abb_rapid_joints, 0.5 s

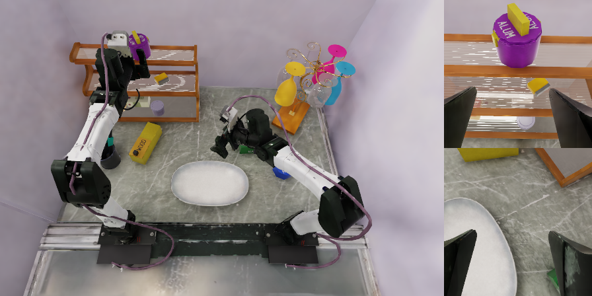R joints 33 81 57 -3 -26 -14, 314 -22 205, 43 81 -40, 89 -46 1, 89. L joints -3 93 89 -4 -5 0, 526 294 355, 99 3 -15, 3 -100 1, 88. Camera -156 5 976, 48 -4 -87, 0 -100 5
T_ROB_R: MoveAbsJ [33.0,80.6,56.8,-2.8,-26.2,-14.1], vmax, fine, tool0;
T_ROB_R: g_MoveTo 88.6;
T_ROB_L: MoveAbsJ [-3.1,93.0,88.8,-3.6,-4.7,-0.4], vmax, fine, tool0;
T_ROB_L: g_MoveTo 88.5;

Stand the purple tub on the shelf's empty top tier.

T_ROB_R: g_MoveTo 89.0;
T_ROB_L: MoveAbsJ [-3.1,92.7,88.7,-3.6,-4.8,-0.4], vmax, fine, tool0;
T_ROB_L: g_MoveTo 89.0;
